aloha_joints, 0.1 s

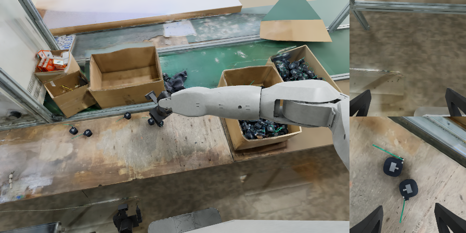R joints -61 -24 95 78 -103 -40 -36, 614 35 105, 29 18 -94, 50 -86 -2, 60. L joints -28 5 3 -68 4 -4 4, 261 288 -215, 69 0 -72, 1 -100 0, 89. Torso joints -155. Base. Head -12 58. Camera 167 47 837, 50 -10 -86, -21 -98 -1
[-0.489, 0.081, 0.051, -1.185, 0.068, -0.066, 0.075, 0.99, -1.063, -0.428, 1.652, 1.368, -1.797, -0.700, -0.629, 0.67, -0.155, 0.000, 0.000, 0.000, -0.211, 1.017]

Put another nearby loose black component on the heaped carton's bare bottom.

[-0.489, 0.081, 0.051, -1.185, 0.068, -0.066, 0.075, 0.99, -1.059, -0.423, 1.651, 1.353, -1.796, -0.688, -0.631, 0.57, -0.155, 0.000, 0.000, 0.000, -0.211, 1.017]
